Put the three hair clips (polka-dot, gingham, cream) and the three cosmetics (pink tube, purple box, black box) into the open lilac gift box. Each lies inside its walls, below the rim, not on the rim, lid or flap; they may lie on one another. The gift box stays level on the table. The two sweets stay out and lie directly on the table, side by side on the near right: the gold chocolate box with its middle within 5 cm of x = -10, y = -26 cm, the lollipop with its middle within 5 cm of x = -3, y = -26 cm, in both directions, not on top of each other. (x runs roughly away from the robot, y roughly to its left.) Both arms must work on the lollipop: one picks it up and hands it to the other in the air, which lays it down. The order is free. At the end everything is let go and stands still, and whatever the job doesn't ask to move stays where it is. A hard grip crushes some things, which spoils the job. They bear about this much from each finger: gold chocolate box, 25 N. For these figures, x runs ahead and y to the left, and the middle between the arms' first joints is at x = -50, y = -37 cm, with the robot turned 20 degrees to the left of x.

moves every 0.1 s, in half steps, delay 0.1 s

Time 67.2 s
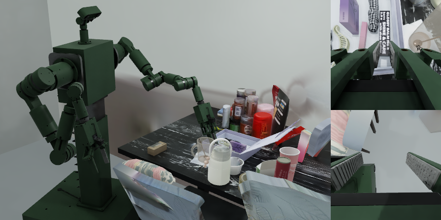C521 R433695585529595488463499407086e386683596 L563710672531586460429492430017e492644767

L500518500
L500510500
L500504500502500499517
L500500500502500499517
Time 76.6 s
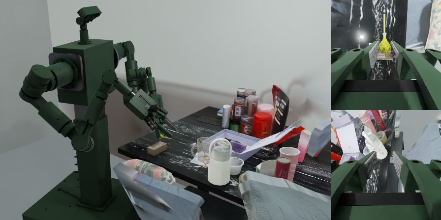C521 R509667612570572496453541422035e412666595 L493699677517586453443470423026e462675770

R495606687534478530500e510516569
R474578665529482526500e504512563
R454592717538480535500e504514580
R458558656527486526500e502506559
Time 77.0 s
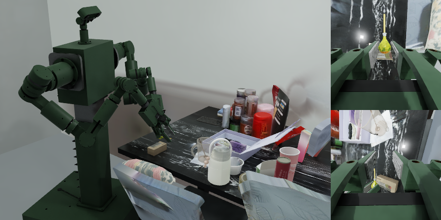C521 R504691660546583531454552428035e414670610 L493699677517586453443470423026e462675770

R482518556510496509500e501502521
R497504510
R500500500
hold
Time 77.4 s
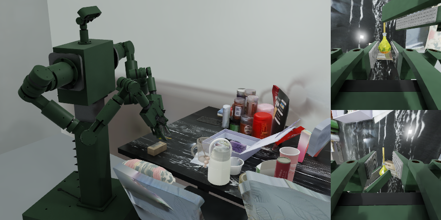C521 R502694667542584535453553429035e414671616 L493699677517586453443470423026e462675770

hold
R503504503
R504506505
R504506505
R504506505497498499500
R504504505
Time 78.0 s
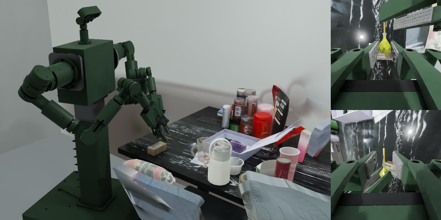C521 R503695668542584535454553429035e414671616 L493699677517586453443470423026e462675770

R503504503
hold
R501502502
R503504503
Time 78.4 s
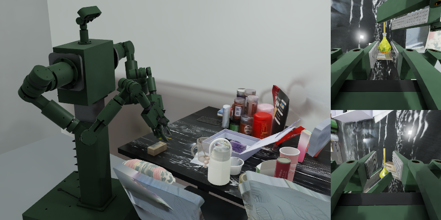C521 R503695669542584535454553429035e414670616 L493699677517586453443470423026e462675770

R503504503
R501504502
R501504502
R503504501
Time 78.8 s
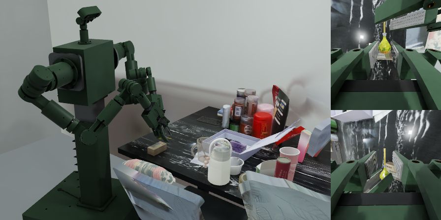C521 R504696669542584535454553429035e414671617 L493699677517586453443470423026e462675770

R503504501
R501504502
R501504502
R503504501
